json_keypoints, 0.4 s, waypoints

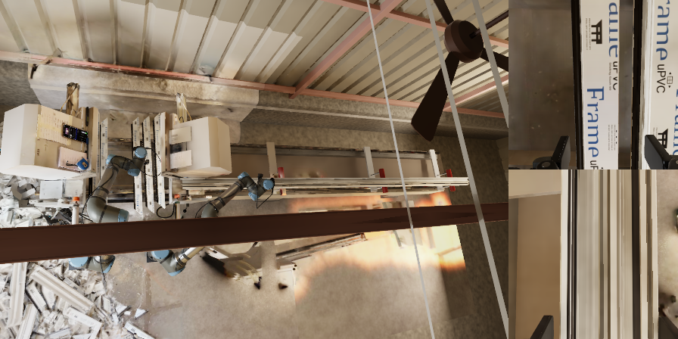R 473 -1035 313, 23 -18 -96, -97 1 -23, 87. L 645 -113 191, 0 0 -100, 4 -100 0, 67. Camera -2 -2 2652, 22 -39 -90, -9 -92 38
{"right": {"points": [445.6, -1013.8, 428.0, 525.1, -1035.4, 325.7, 421.1, -1034.3, 300.6]}, "left": {"points": [645.0, -113.4, 311.3, 646.8, -156.6, 191.2, 643.6, -69.5, 191.5]}}

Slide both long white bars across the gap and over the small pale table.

{"right": {"points": [448.5, -1013.3, 410.5, 525.6, -1034.9, 306.2, 420.6, -1033.8, 283.7]}, "left": {"points": [645.3, -113.1, 311.3, 647.0, -156.4, 191.2, 643.7, -69.6, 191.3]}}
